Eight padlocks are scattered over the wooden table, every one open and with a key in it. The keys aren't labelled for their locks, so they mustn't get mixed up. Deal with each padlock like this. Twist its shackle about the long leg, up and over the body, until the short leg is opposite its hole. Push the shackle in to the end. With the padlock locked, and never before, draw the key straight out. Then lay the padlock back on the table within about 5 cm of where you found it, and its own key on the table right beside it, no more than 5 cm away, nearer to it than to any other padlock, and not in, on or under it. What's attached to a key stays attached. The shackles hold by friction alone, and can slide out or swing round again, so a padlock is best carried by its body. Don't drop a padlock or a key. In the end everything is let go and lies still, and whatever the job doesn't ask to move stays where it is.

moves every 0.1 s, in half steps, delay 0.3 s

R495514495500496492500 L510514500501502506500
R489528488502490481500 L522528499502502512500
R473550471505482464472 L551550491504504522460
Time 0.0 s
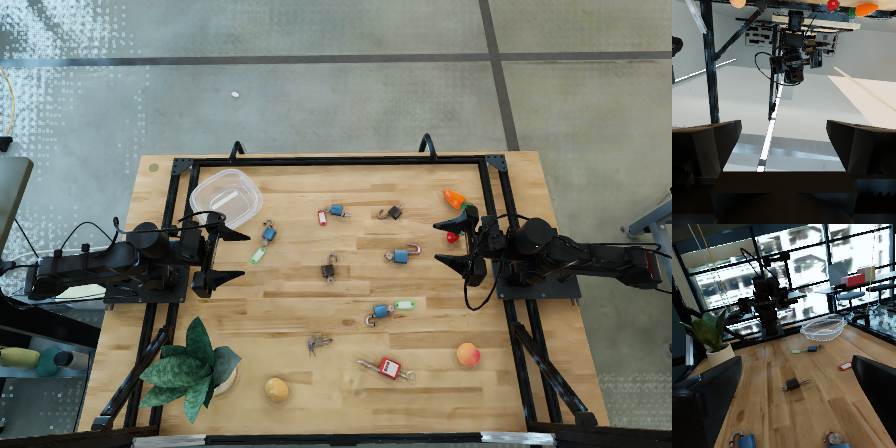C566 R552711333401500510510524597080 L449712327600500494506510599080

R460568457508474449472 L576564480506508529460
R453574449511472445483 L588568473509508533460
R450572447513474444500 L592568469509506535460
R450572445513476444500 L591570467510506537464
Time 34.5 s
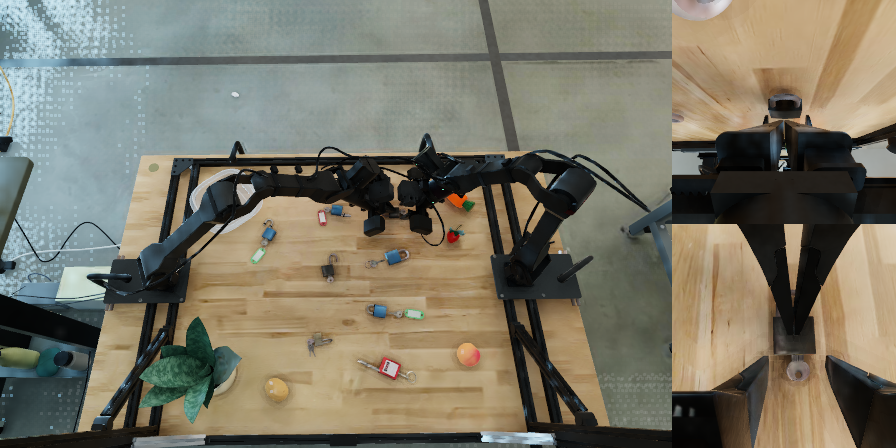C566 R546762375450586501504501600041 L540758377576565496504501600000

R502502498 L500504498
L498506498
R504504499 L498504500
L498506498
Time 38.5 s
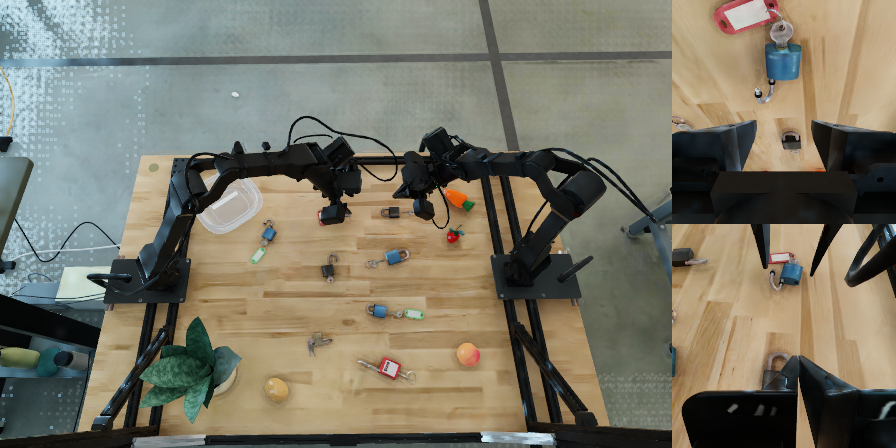C566 R536747379428569493491501600000 L507751379547588491514502599051

R496502503 L498494502
L504492501
L503492504
L503492504
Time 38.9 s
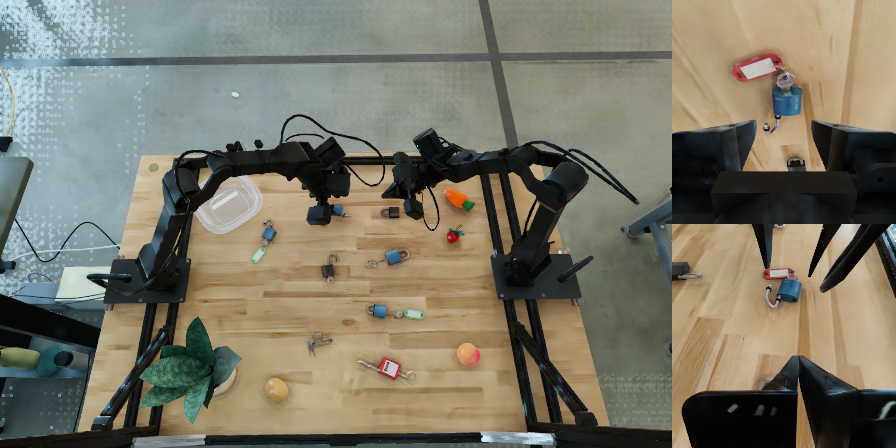C566 R531749381424564490488501599000 L499753379539592492516502599051

L504492501
L502494502
L500496502
hold
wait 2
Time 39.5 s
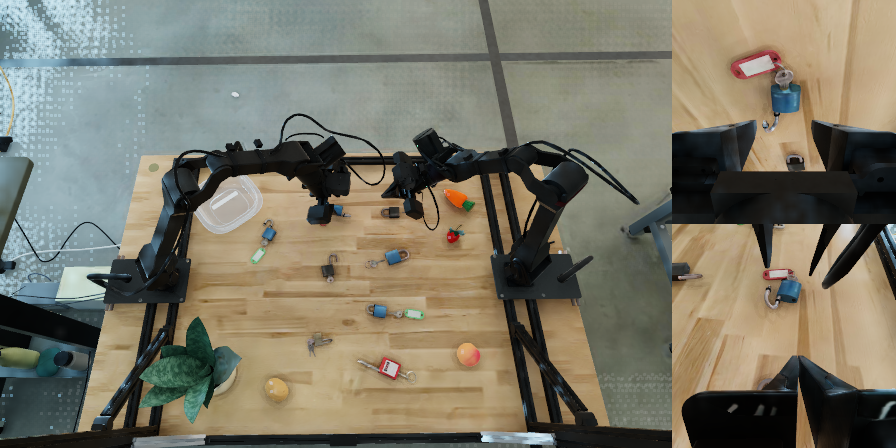C566 R531749381424564490488501599000 L499752379540591492516501599051

hold
L500518502
L503536504
L502546502
L502542500
L500530498498502500495
L500520500498500500495
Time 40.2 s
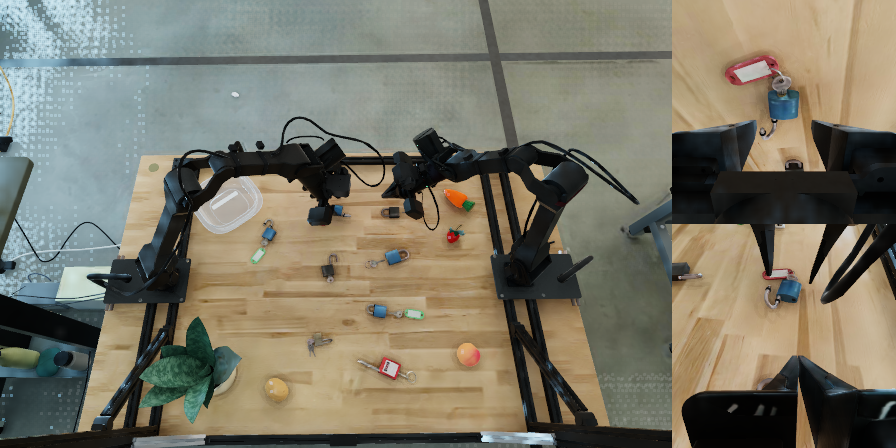C566 R531749381424564490489501599000 L499756379540591492516501599051

R493500497 L500510498498500500468
R486500493500500502500 L500504500500500500471
R474502483499500504500 L500502500500500500482
R466504476499500506500 L500502498500500500489
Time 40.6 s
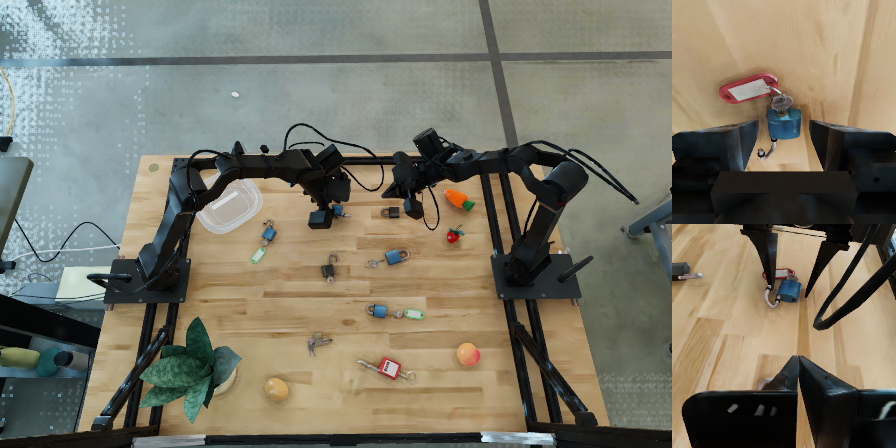C566 R531749381424564490488501599000 L499761379540591492517502599042

R462506473499500506500 L500496498500496498489
R462508473499500506500 L498492498499492494489
R462508473 L500482500497480476490
R462508475499502504500 L502474502495470458490
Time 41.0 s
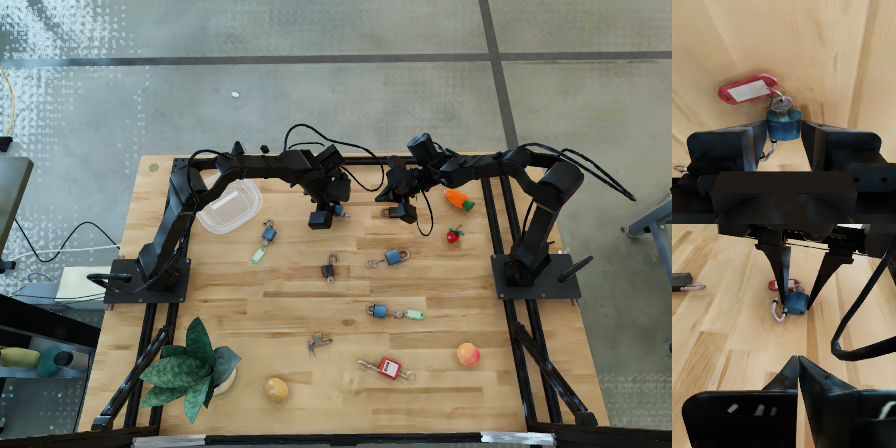C566 R524749377421561490488501599000 L499761379541591492517501599030

R463508479499500504500 L502476502496470452490
R466506485499500506500 L502480500498474453490
R476504491 L502488498501482473490
R483500495 L500496498500488492490
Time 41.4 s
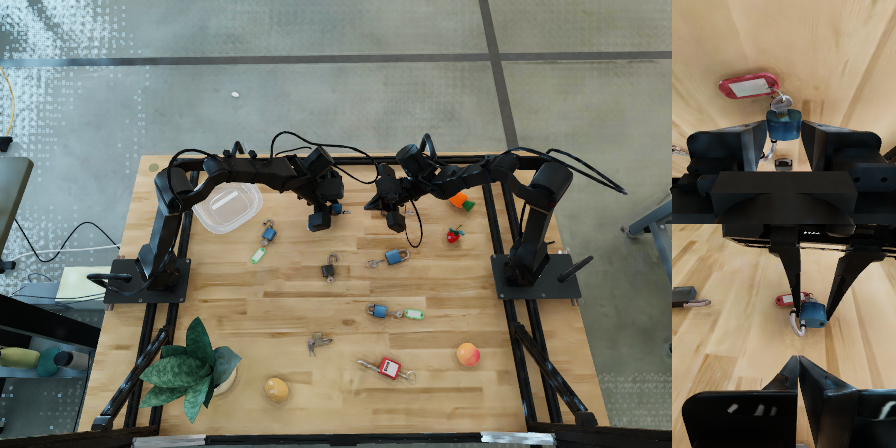C566 R517751372420559490489501599000 L499758379557582498501501600030

R494498499
hold
hold
hold
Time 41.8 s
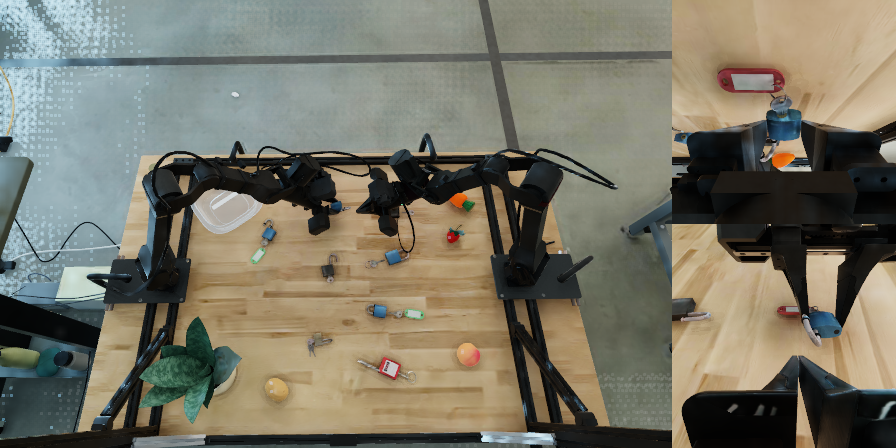C566 R513752370419557490489501599000 L499757379569572507489501599030

hold
hold
hold
hold
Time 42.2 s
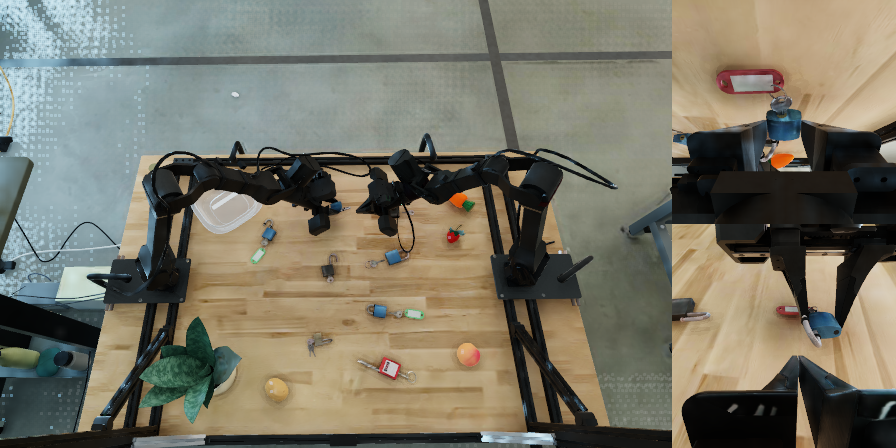C566 R513752371419557490489501599000 L499756379569572507489501599030

R485508499
R471518498
R467514497
R473506499
R483492506
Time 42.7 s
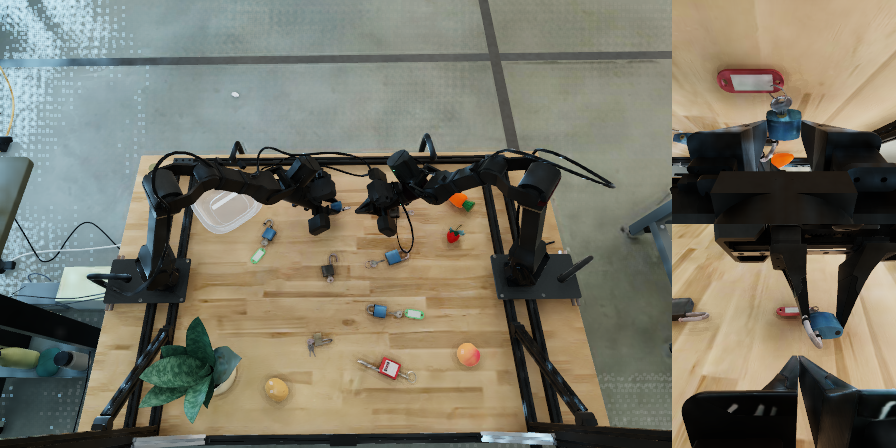C566 R511753370419557490489501599000 L499756379569572507489501599030

R488478509
R493476518
R495480526
R496490529
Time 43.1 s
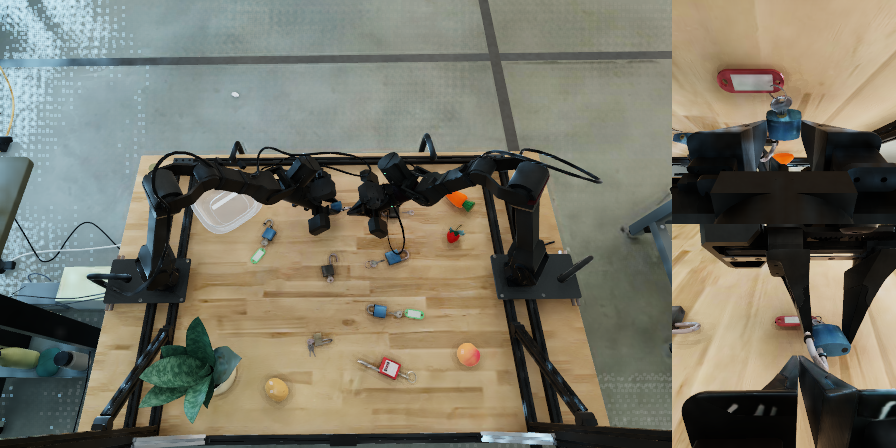C566 R507753370419557490489501599000 L499756379569572507489501599030

R496496531
R500506531
R504514528
R505514515
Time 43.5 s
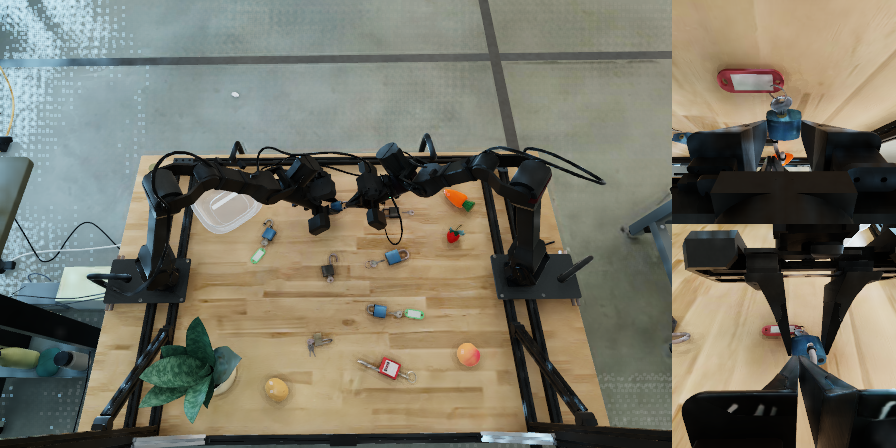C566 R506750376419557490489502599000 L499756379569572507489501599030

R505508503
R511502496
R519498494
R522500496
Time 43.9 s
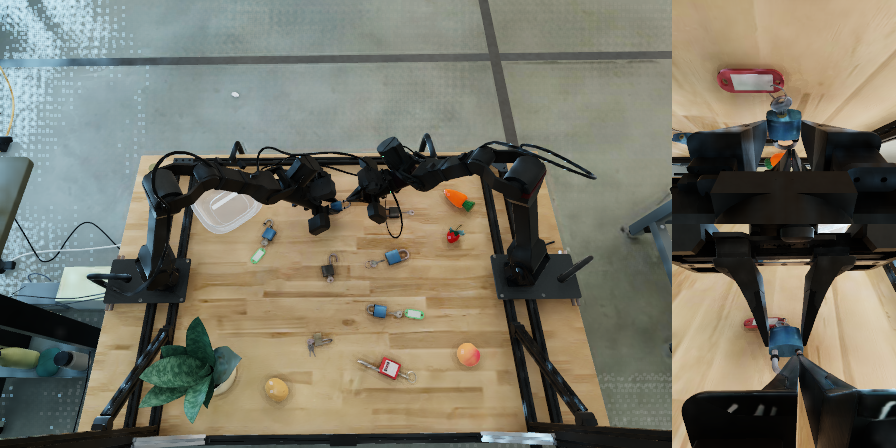C566 R506752380419557490489501599000 L499756379569572507489501599030

R520504496
R504504497
R491506498
R481508498
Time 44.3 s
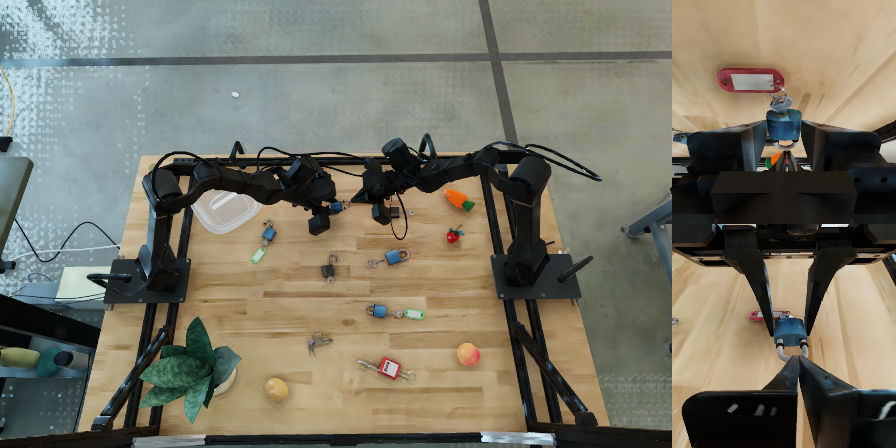C566 R510752379419558490489502599000 L499756379569572507489501599030

R477508499
R486506501
R496502501
hold
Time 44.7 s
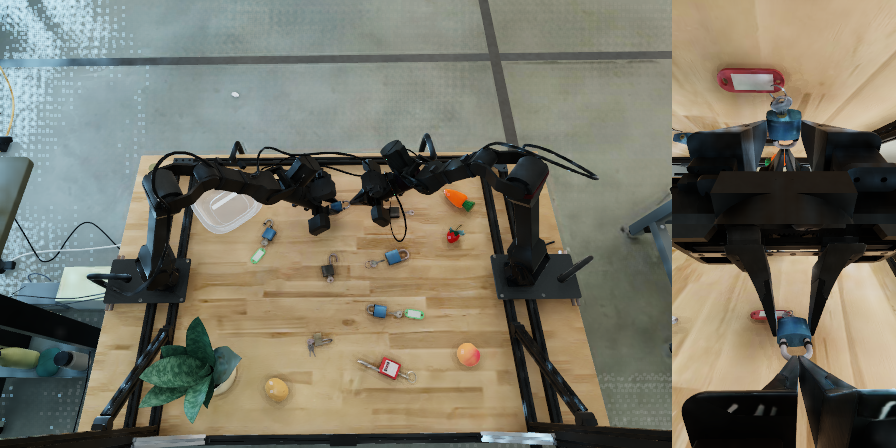C566 R508753378419557490489501599000 L499756379569572507489501599030

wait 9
R513500501
R527502503
R525504503 L500506502498500509490
R513500501 L500510502498500519490
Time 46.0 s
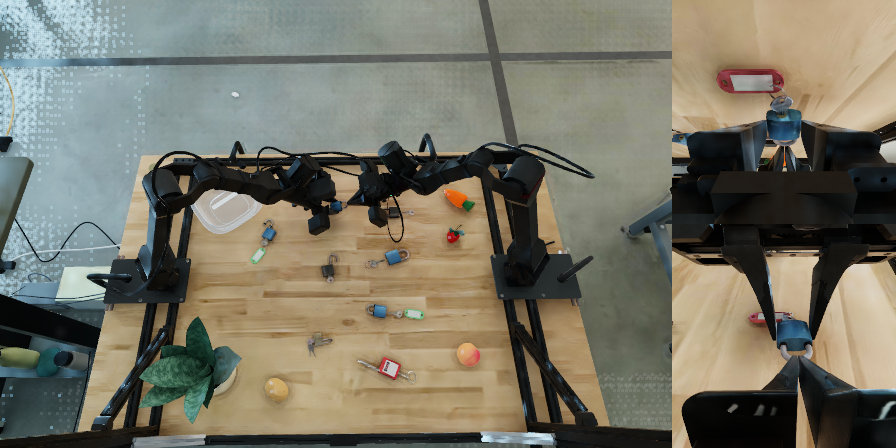C566 R508754378419557490489502599000 L499756379569572507489501599030

R502496502 L498522500496500538490
R498498498 L498530498495500552490
R487502499 L498522498494500542490
R479504498 L496516499497500527490
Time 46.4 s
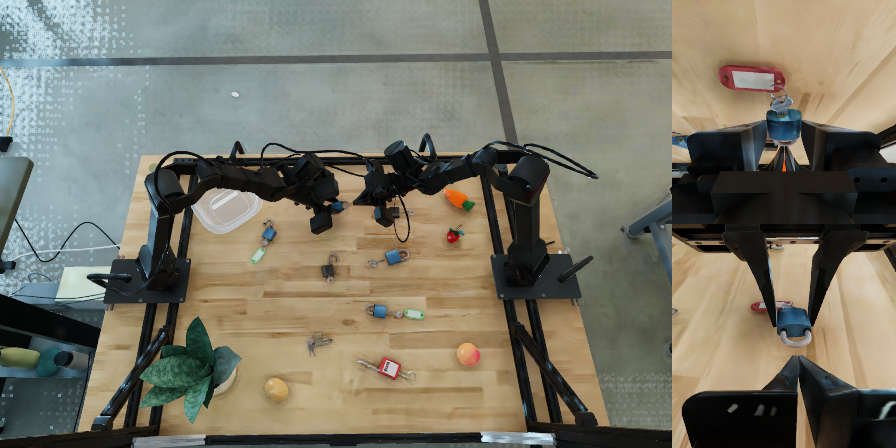C566 R511755379419558490489502599000 L500757380563577506489502599030

R475506499 L498510500498500511514
R477508499 L498506500501500504510
R477508499502500498500 L494502499500500498507
R475506497501500496500 L487500499
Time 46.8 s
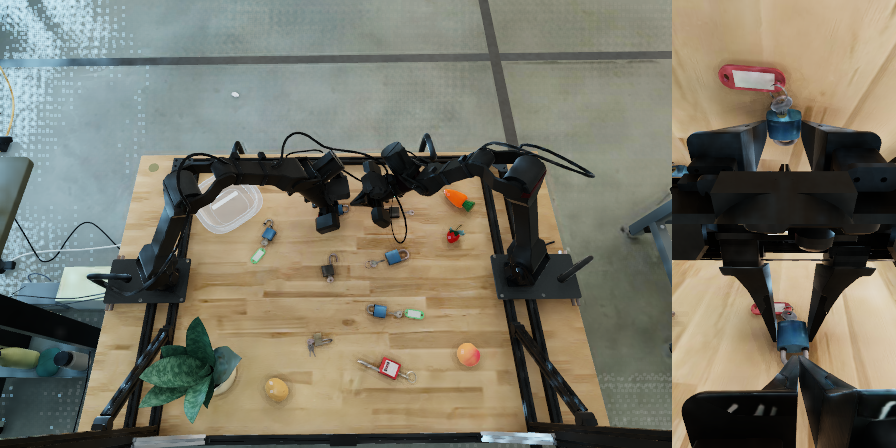C566 R508755378419557490488501599000 L499761379542591503489502599031

R469502498502500491500 L477502497501500494500
R464502495501500487500 L466502495502500489500
R475506497502502489500 L470508494502500489500
R487510499 L477508497501500494500
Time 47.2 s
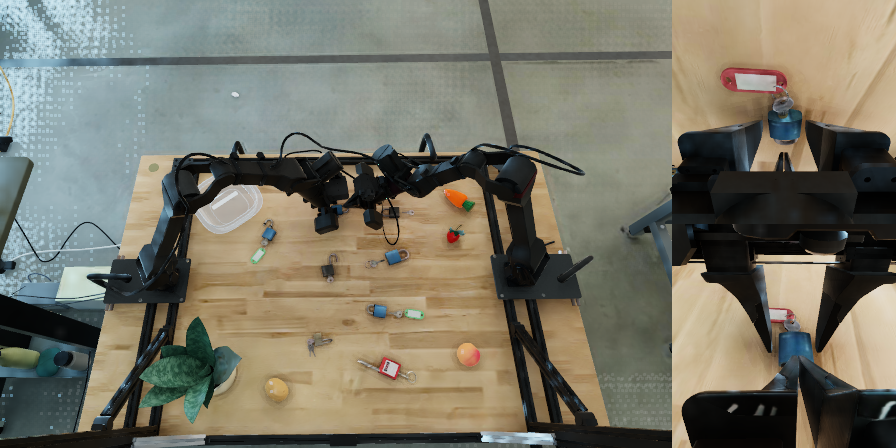C566 R504757377420559490488501599000 L498761379543590503489502599040

R495510503 L487508499500500498490
R498508502 L496506499500500500490
R500506500 L498504498500500500493
L498504498
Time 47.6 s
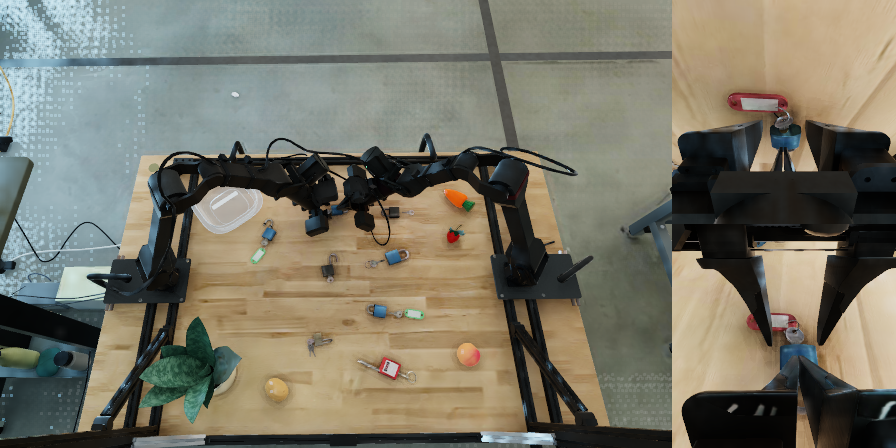C566 R499759377424564491489501599000 L493761378549587504489502599036

L496504501
hold
hold
hold
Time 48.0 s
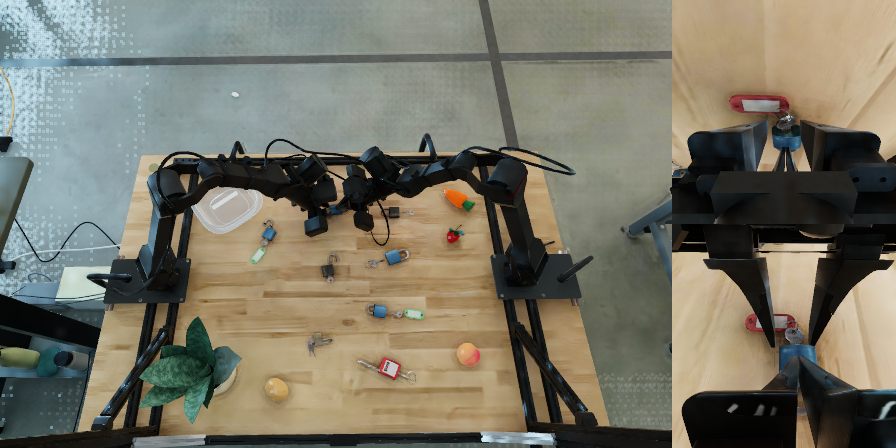C566 R499759377423563491489500599000 L493761378549587504489502599029

hold
L500500502500500500492
L498502502500500500492
L498502502500500502481
L500500502500500502485
L500500500500500500491
L500500500500500500491
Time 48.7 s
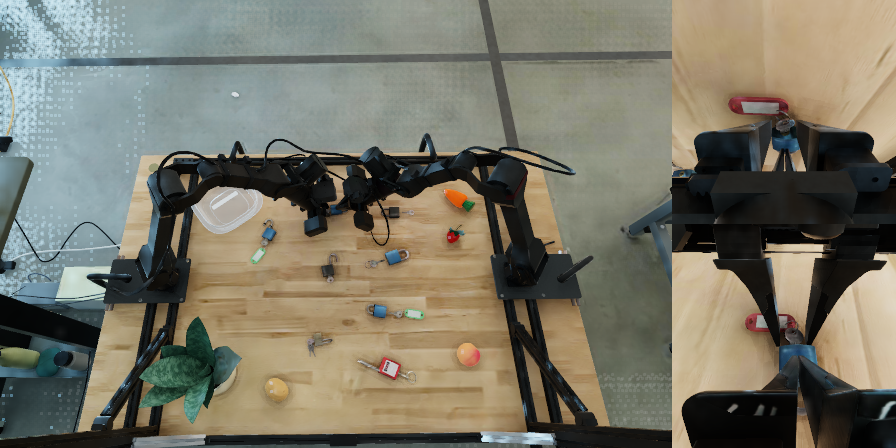C566 R499759377423563491489500599000 L493762378549587504489502599017

L500500500500500500492
L496500499
L488500500
L481502498
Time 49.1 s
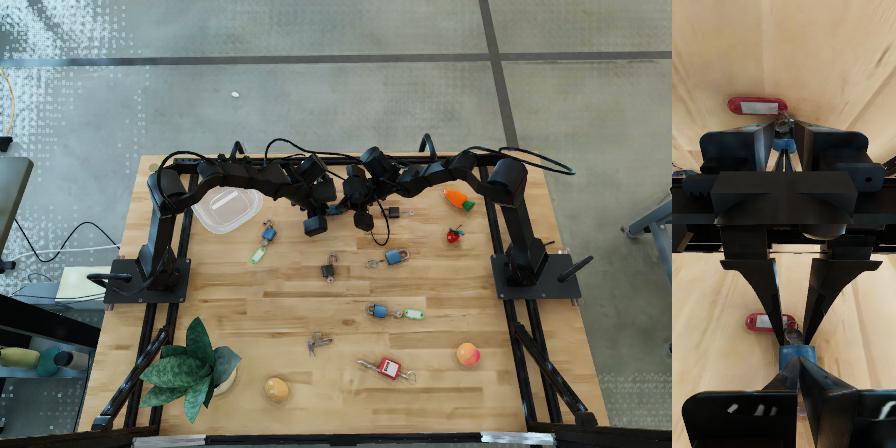C566 R499759377423563491489500599000 L493762378549587504489502599017

L477502497
L479502498
L481500498
L489500498
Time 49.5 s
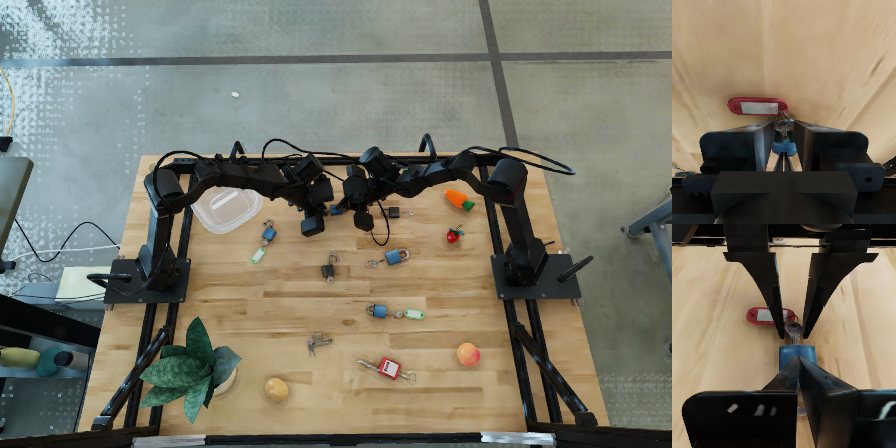C566 R499759377423563491489500599000 L490762378549587504489502599017

L496502499
hold
hold
R500492502 L500500498500500500514
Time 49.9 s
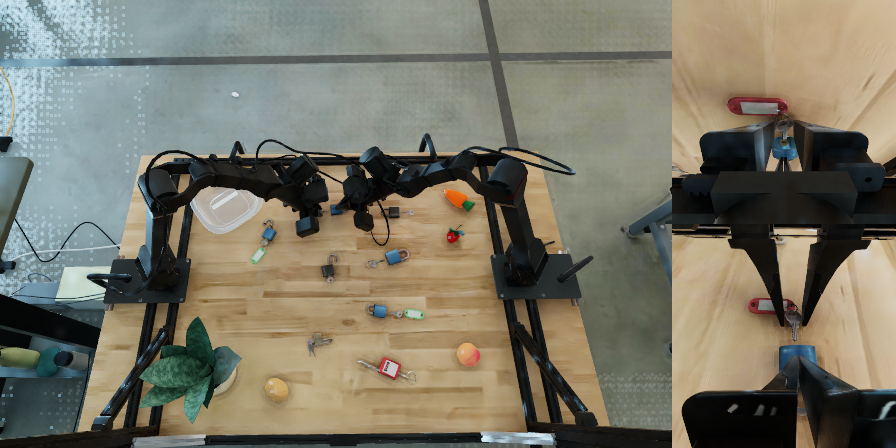C566 R499759377423563491489500599000 L487762378549587504489502599017

R500486502 L500500498500500500513
R502480502 L500496500500500500510
R503474504 L500494500
R500468502500494502500 L493476497501490504500
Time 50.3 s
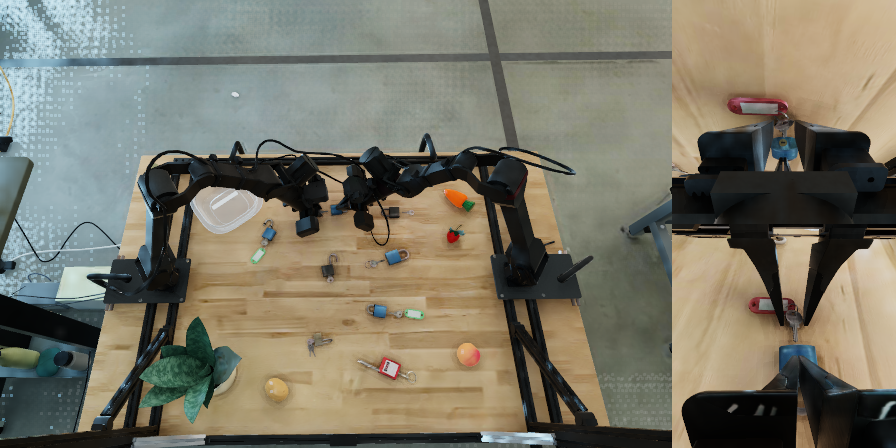C566 R500759377424564491489501599000 L487762378549587504488502599027

R496468501500488502500 L487458495499480506500
R482454493500478502500 L450442478493446516515
R471442490502470502500 L416436460488420523515
R456454483502468502500 L389460448483408526509
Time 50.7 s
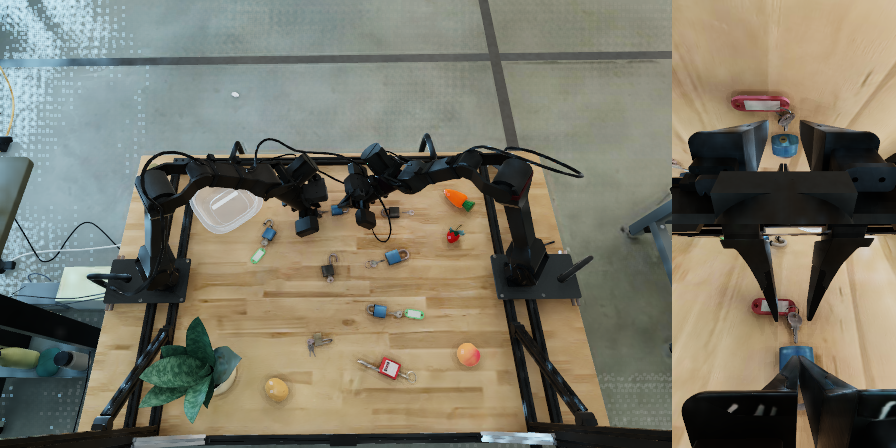C566 R500756377425565489487502599000 L486759377547588506485501599029

R446474477500468502500 L380488443479408525500
R448492474500470502500 L389510450477416519500
R453500479501472504500 L403518457481426514500
R467502489501482504500 L435516471486450509500
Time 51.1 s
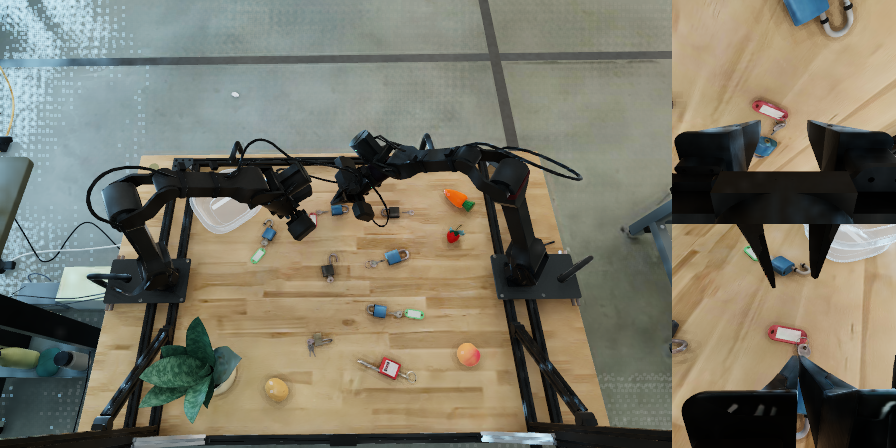C566 R494748374428565475468502595000 L469749369525595518437502578043

R478500492500488502500 L459512482491468504500
R489496498 L484504491496486501500
R496494501 L495500497
R498494502
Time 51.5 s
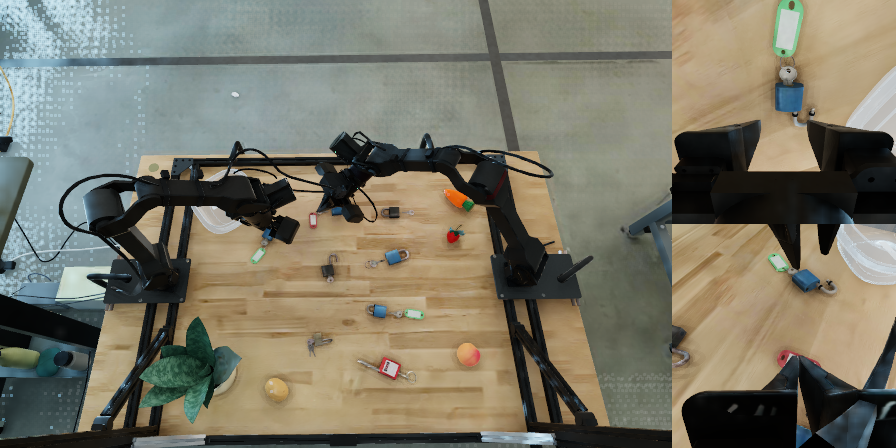C566 R487750370433564463453502588000 L452751361508599515409501541043

R498494502
R498494500
R498494500
R498496500
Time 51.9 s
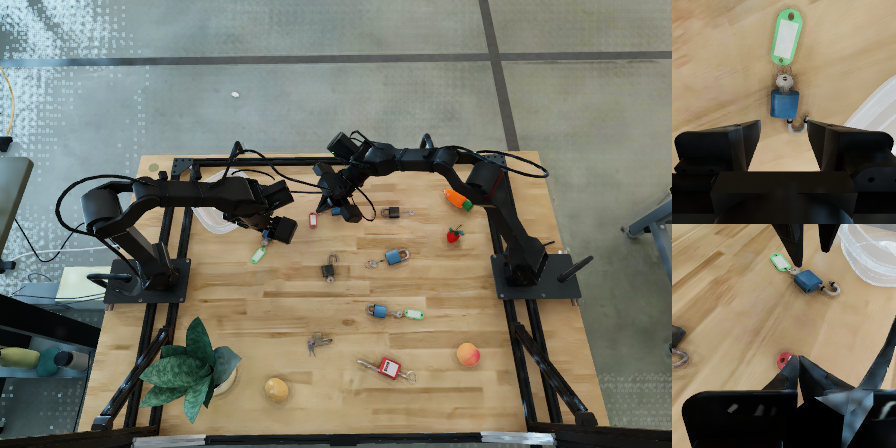C566 R486750370434564462451502587000 L451751361507599515408501538043

R498496500
hold
hold
hold
hold
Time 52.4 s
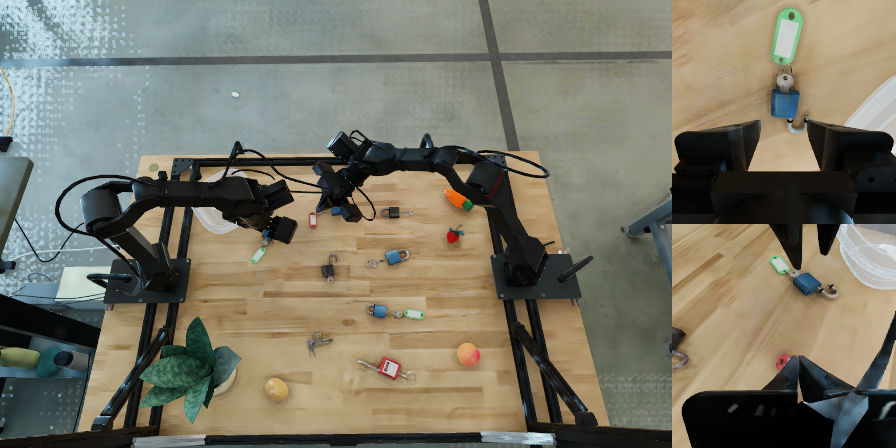C566 R486750370433564462451501587000 L451751361507599515408501538043

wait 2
L500520500500508500500
L501536504500514500500
L499546504500514502500
L500542502500508500500
L500532500500504500495
L498520500500500500495
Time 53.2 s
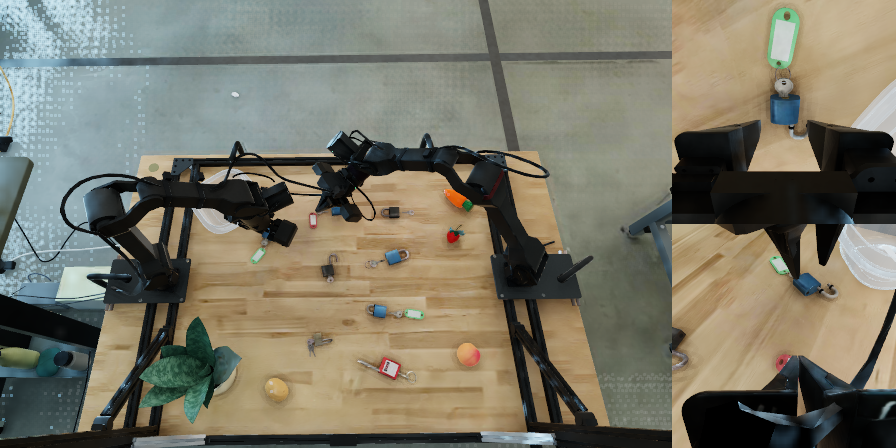C566 R486749370433564462451501587000 L451755361508599514410501544043

R494502499 L498510500498500500476
R486502501 L500504500498500500479
R471508500499502504500 L500500500500500500487
R461512498497500505500 L500500500500500502489
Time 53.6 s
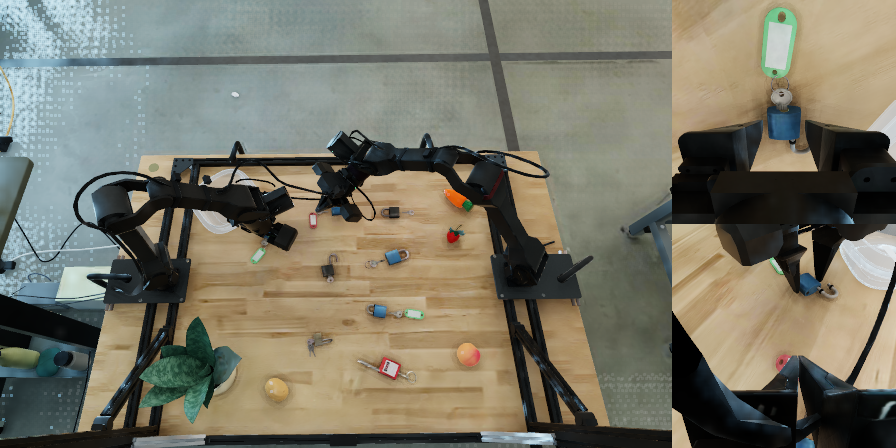C566 R486749370433564462451501587000 L451761361509599514411501546031

R457516501497500505500 L502496498502508500489
R457516499497500507500 L505490497505516497489
R459518498497500507500 L514482491519542486490
R457518499 L525474484534564475490
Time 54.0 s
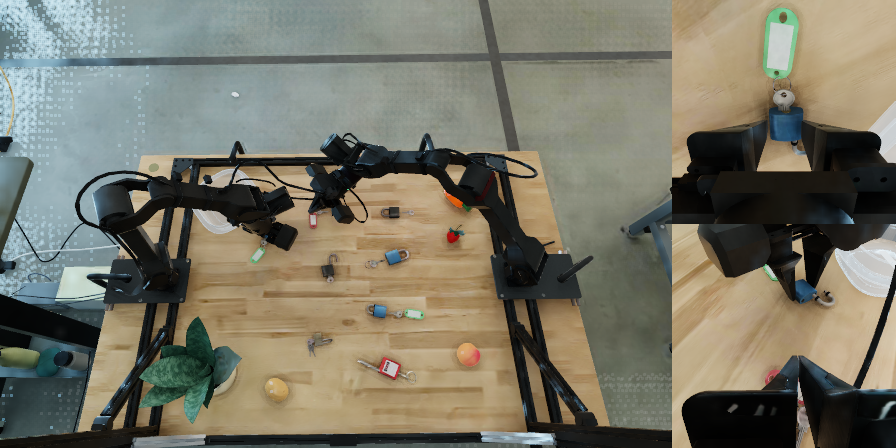C566 R479751370432562461451501587000 L451761361508599513412501547030

R463514498499500504500 L525476484536566468490
R466510495 L524480487532558467490
R476508493498500502500 L513490493518538480490
R485502495 L509496494507524492490
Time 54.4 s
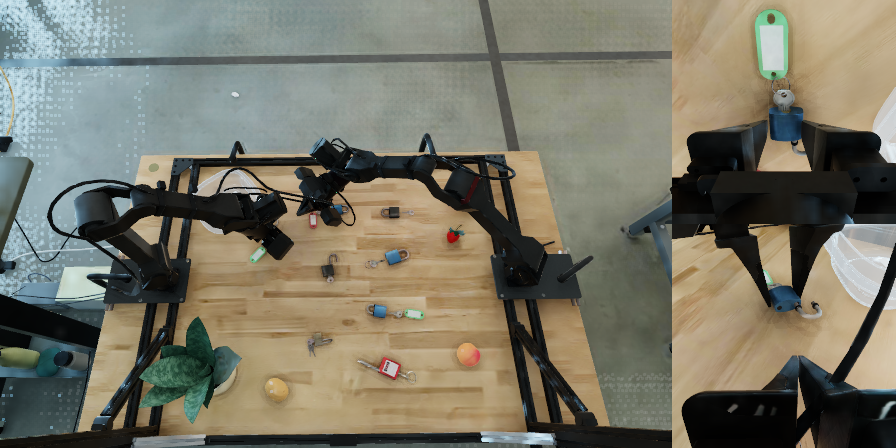C566 R472755370430559461452501588000 L455758359526594522431502572030

R495502497 L505498497500510500490
hold
hold
hold
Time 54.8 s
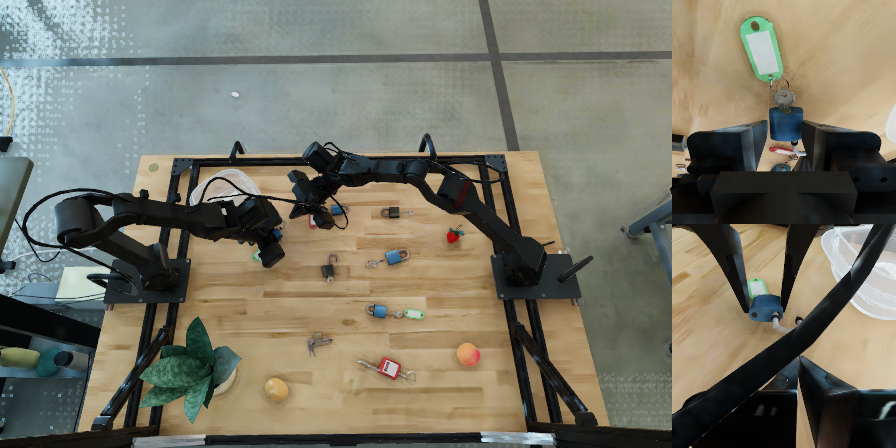C566 R467756368429558460451501587000 L457756358543588523451501587030

hold
R482508493
R467516487498500500500
R466512485
R475508487
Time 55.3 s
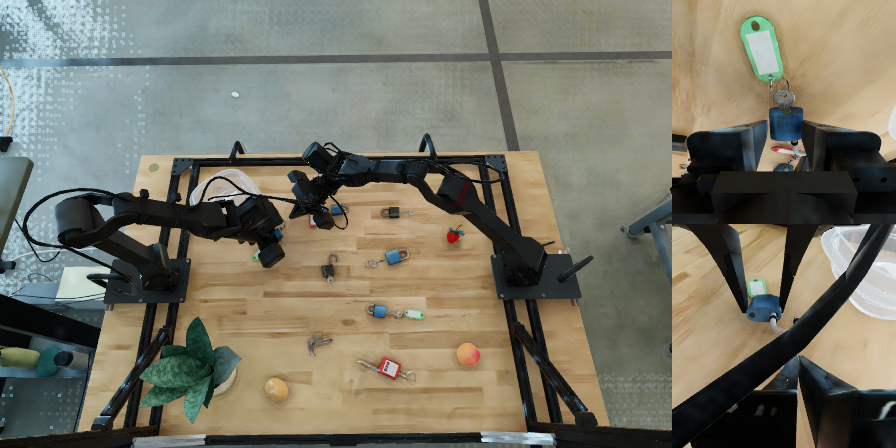C566 R467756368429558460452501588000 L458756358543588522452501588030

R483488495
R489474496
R494468491
R498464488
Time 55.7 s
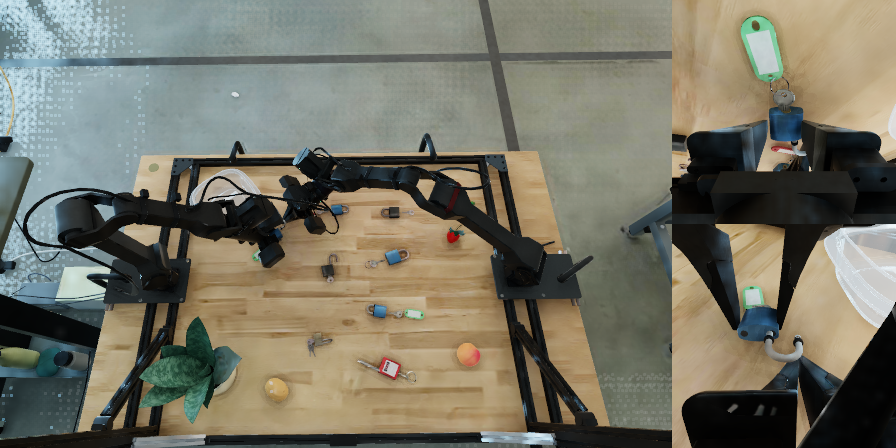C566 R461758366429557459451501587000 L458756358543588522452501588030

R504472481
R511480475
R517494472
R519500472
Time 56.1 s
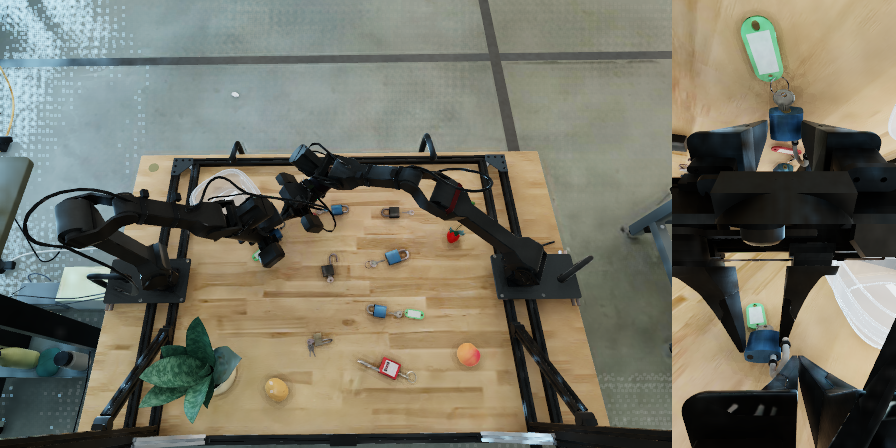C566 R460752364429557460452501587000 L458756358543588522452501588030

R517510476
R517516482
R511512494
R507510503
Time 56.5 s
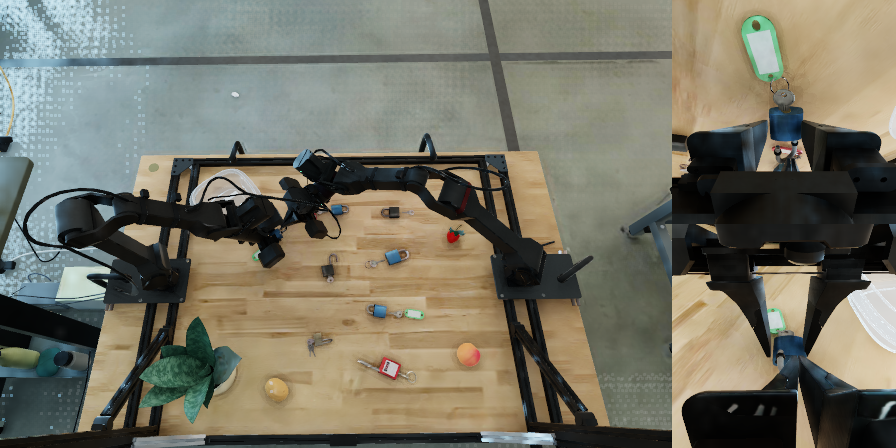C566 R464751358429557459451501587000 L458756357543588522452501588030

R506500511
R513498514
R516500517
R513504516
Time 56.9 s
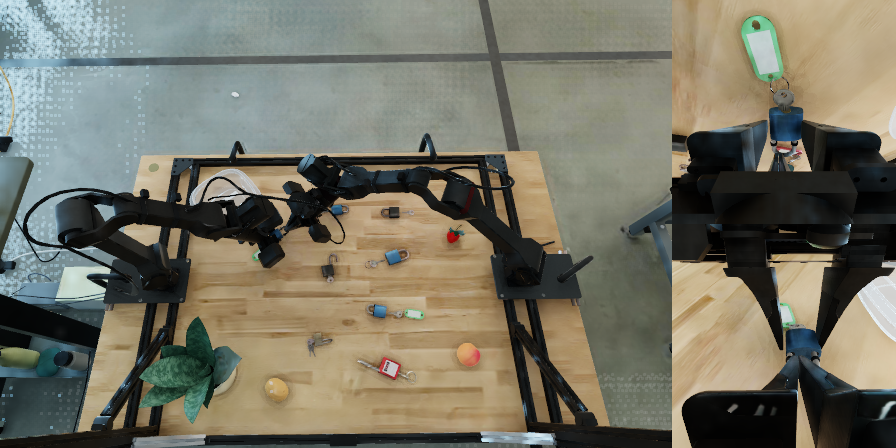C566 R465752358428557459451501587000 L458756357543588522452501588030

R501506504
R491504496
R483508489
R481510488
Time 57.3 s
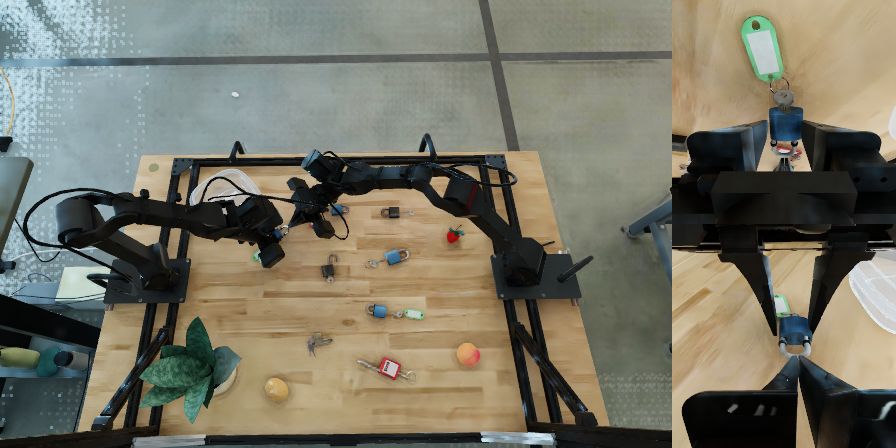C566 R468752361429557460452502588000 L458756357543588522452501588030

R489506494
R496502499
hold
hold
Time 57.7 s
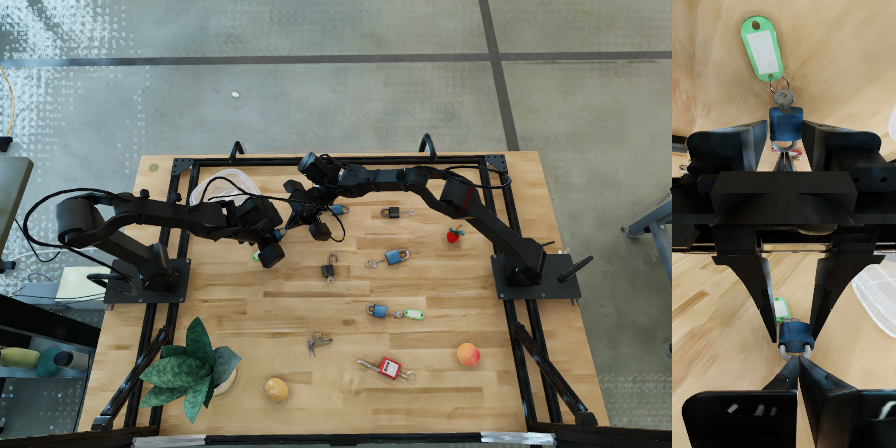C566 R465754359429557460452501588000 L457756357542588522452501588030

hold
R511502506
R523504514
R523510514 L500506502495500507490
R514510509 L498512500491500516490
R509508506 L496522499483502534490
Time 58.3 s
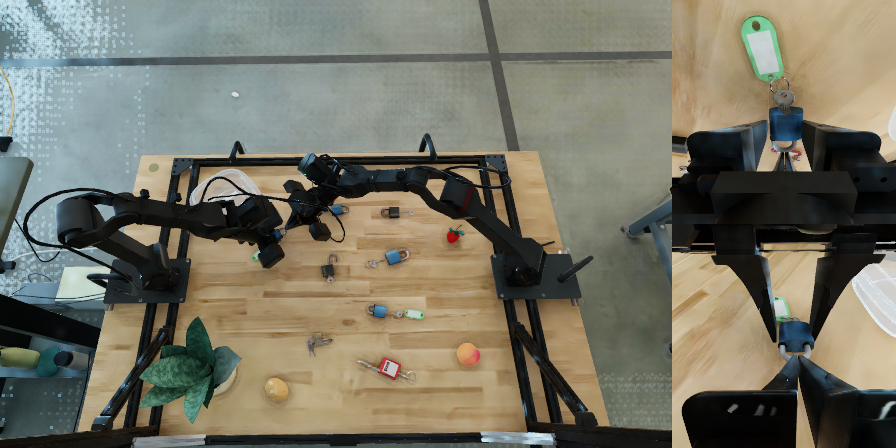C566 R466754359429557460452502588000 L458756357543588522452501588030

R509508504 L495528497475502546490
R508506507 L496524499480500539490
R505504505 L496518499487500525490
L498510500496500511514
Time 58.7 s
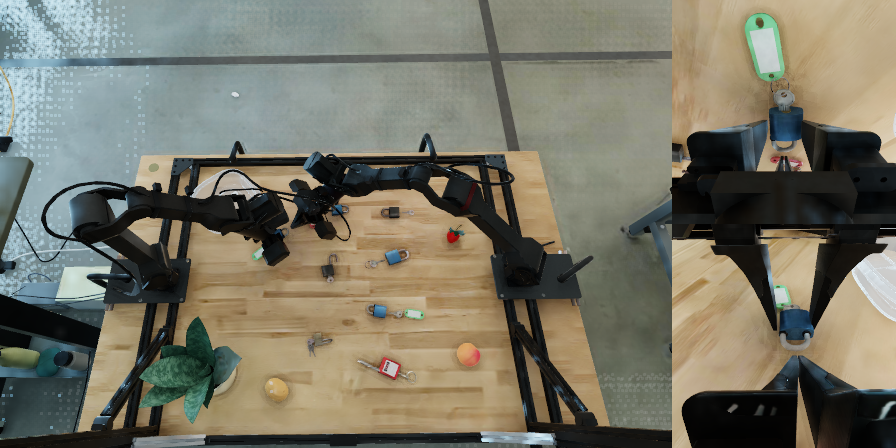C566 R469756361429557460452502588000 L458759358525596512452501588030

L498506498498500502510
R486500493 L491502494504500497507
R472502485499500504500 L486500493509500494500
R449502472 L476500485518500488500
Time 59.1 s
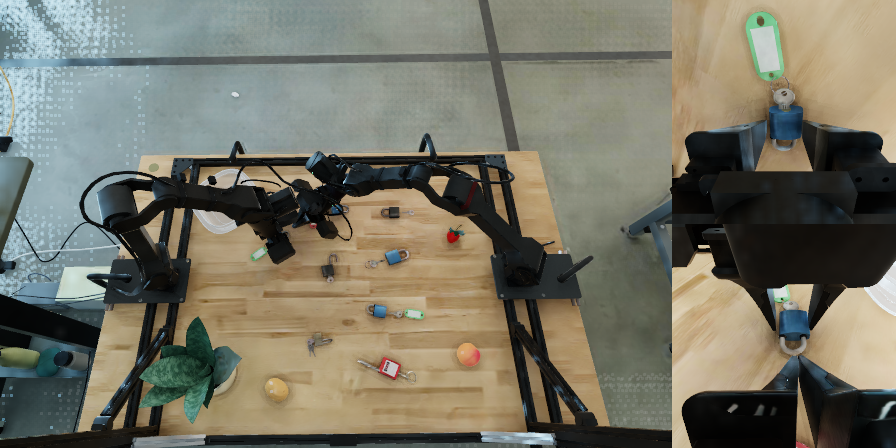C566 R470757362429557460452502588000 L458761358515599507452501588040

R435504462497500505500 L467502480527498482500
R452504475 L470506482523500483500
R475510487 L479508488518500488500
R492514502 L489506494509500494490
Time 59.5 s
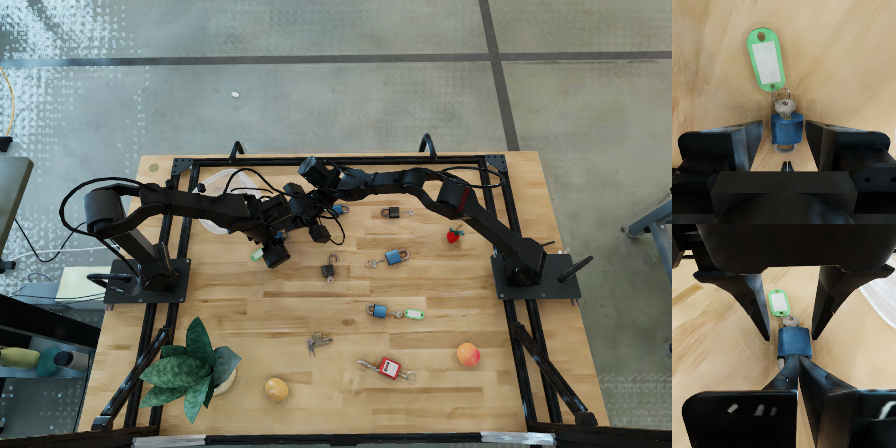C566 R463757358427555459451501587000 L455760356522596516452496588040

R496508503 L493506497502500500490
R500506500 L496502499498500502493
R502504500 L496502499
L498502498
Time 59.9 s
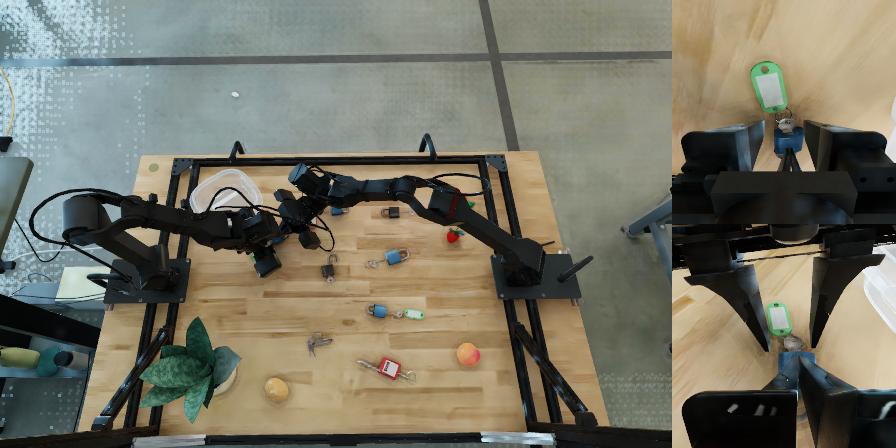C566 R458759355427554459451501587000 L452761354529592526451491587033

R502504500 L498502498
R502504500 L498502500
L498502500
hold
